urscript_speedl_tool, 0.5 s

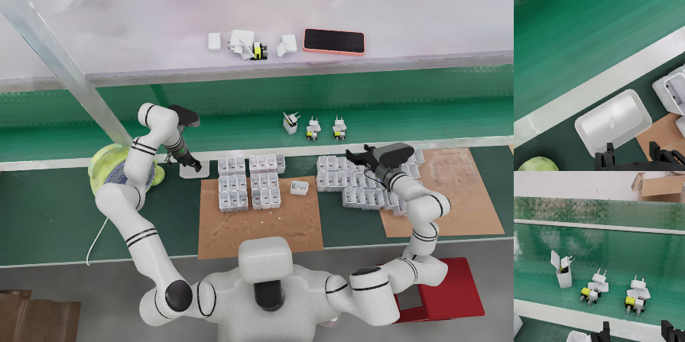R 326 885 478, -26 57 78, 95 2 30, 62. L -236 941 451, 4 100 8, 90 0 -43, 46. Camera 1038, -1 91 42, 100 1 0

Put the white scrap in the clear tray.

speedl(in_tool([0.000, 0.000, 0.000, 0.00, 0.00, 0.00]), a=5) # right
rq_move(0) # right
speedl(in_tool([-0.009, 0.010, -0.031, -0.02, 0.00, -0.01]), a=5) # left
rq_move(1) # left
